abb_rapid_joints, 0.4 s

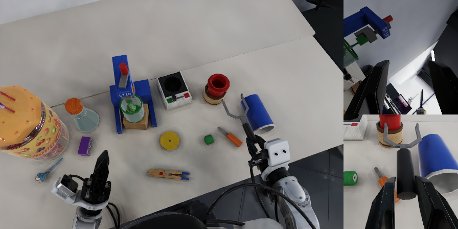R joints 37 -20 -32 -41 36 23 16, 188 -290 79, 93 -6 -36, -5 -100 1, 19. L joints 4 10 9 -20 -78 31 -43, 249 82 166, 64 -54 55, -65 0 76, 42. Camera 90 -20 680, 37 -14 -92, -35 -94 0
T_ROB_R: MoveAbsJ [36.6,-20.1,-32.5,-41.0,36.4,22.7,15.8], vmax, fine, tool0;
T_ROB_R: g_MoveTo 19.0;
T_ROB_L: MoveAbsJ [3.6,10.1,8.6,-20.0,-78.0,31.4,-43.1], vmax, fine, tool0;
T_ROB_L: g_MoveTo 41.6;

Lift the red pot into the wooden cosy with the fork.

T_ROB_R: MoveAbsJ [29.0,-23.4,-44.9,-20.8,41.5,21.0,16.3], vmax, fine, tool0;
T_ROB_R: g_MoveTo 0.0;
T_ROB_L: MoveAbsJ [-5.9,38.0,16.3,3.0,-57.8,26.9,-66.2], vmax, fine, tool0;
T_ROB_L: g_MoveTo 42.2;
